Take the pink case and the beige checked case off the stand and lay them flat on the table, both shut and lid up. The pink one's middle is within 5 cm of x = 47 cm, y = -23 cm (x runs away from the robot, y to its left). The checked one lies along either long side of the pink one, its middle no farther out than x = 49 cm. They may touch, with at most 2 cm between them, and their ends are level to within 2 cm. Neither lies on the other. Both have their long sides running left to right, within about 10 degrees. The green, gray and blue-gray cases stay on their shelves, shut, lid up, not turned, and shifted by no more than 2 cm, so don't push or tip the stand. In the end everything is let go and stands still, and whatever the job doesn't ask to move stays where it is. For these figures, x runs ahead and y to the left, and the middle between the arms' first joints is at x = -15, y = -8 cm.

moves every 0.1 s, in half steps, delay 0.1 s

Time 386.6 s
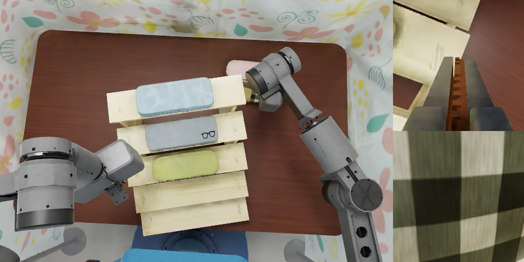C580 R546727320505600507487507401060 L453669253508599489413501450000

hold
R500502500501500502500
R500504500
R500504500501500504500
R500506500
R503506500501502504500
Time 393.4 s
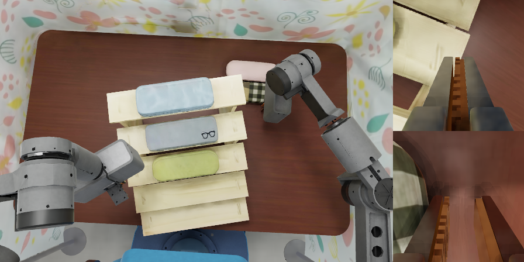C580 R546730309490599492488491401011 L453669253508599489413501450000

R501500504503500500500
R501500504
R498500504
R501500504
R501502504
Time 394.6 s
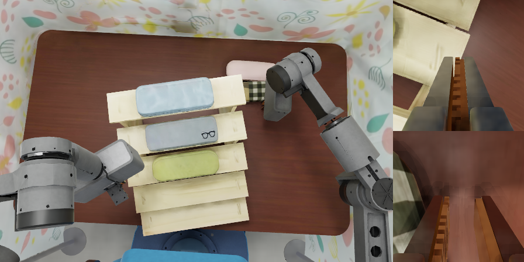C580 R545730310490599493488492401011 L453669253508599489413501450022

R499470488497500500500 L502500499500500500540
R501462494 L500500500500500500528
R500458500502500499540 L500500500500500500510
R501456502506500498540
R506448515513498494529
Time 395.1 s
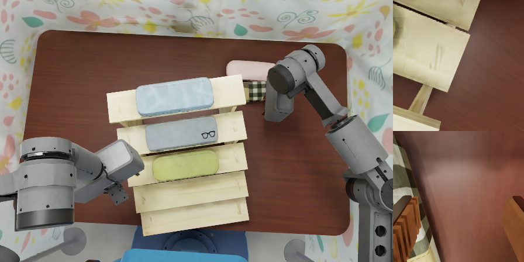C580 R544720308491599494488493401051 L453669253508599489413501450067

R512440531519496492516
R515446546520496491500
R520458557522496490500
R520472557519498492500
R519482552514498492500
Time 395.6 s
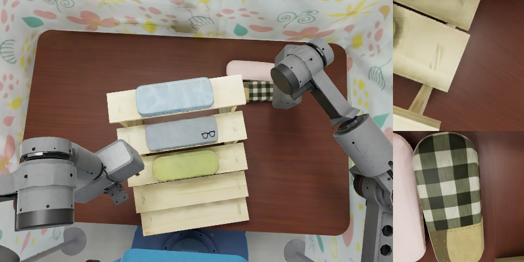C580 R550707322500599513492513401067 L453669253508599489413501450067

R515492539511498495500
R508498526506500498500
R505498514
hold
hold
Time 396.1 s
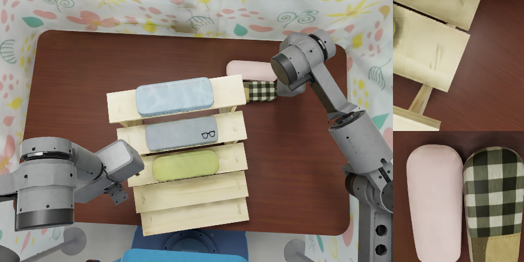C580 R552706327501598517492517402067 L453669253508599489413501450067

hold
hold
hold
hold
hold
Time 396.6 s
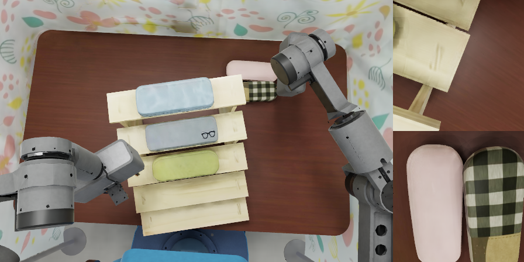C580 R552706327501598517492517402067 L453669253508599489413501450067

hold
hold
hold
hold
hold
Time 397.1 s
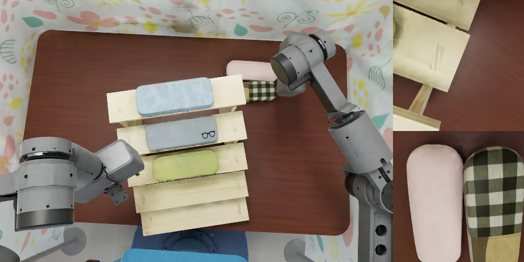C580 R552706327501598517492517402067 L453669253508599489413501450067

hold
hold
hold
hold
hold
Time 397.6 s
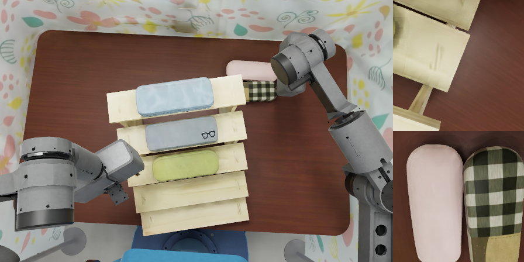C580 R552706327501598517492517402067 L453669253508599489413501450067

done
